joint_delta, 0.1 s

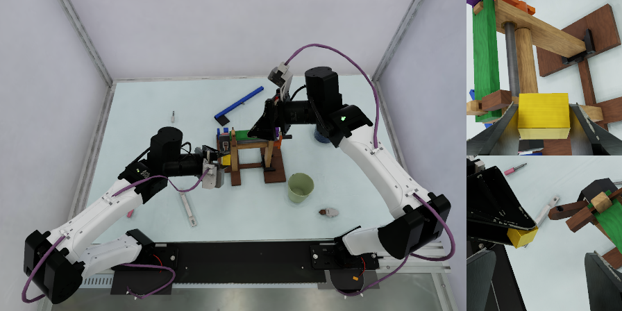R joints 26 80 81 -30 -45 9, 271 -36 321, 25 91 -34, 79 -39 -46, 58. L joints -36 58 45 -13 37 62, 220 47 236, 21 -92 -34, -74 8 -67, 30. Camera -185 7 961, 50 2 -87, 0 -100 -3

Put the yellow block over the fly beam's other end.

R500500500500500500501 L538489451652580450470
